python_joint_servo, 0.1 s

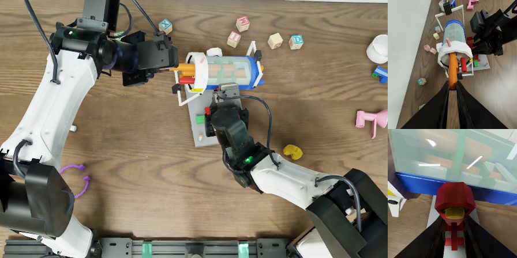R joints 37 93 34 26 25 14, 367 -59 100, 86 13 -49, 16 -99 2, 27. L joints -10 102 90 -51 38 73, 399 78 216, 25 -66 -71, -96 -8 -27, 15. Camera 40 33 856, 32 -3 -95, 0 -100 4
right.servo_j([0.649, 1.631, 0.602, 0.462, 0.429, 0.253])
right.gripper.move(0.027)
left.servo_j([-0.168, 1.782, 1.564, -0.883, 0.667, 1.271])
left.gripper.move(0.015)

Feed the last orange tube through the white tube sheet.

right.gripper.move(0.000)
left.servo_j([-0.216, 1.831, 1.563, -0.834, 0.653, 1.199])
left.gripper.move(0.000)
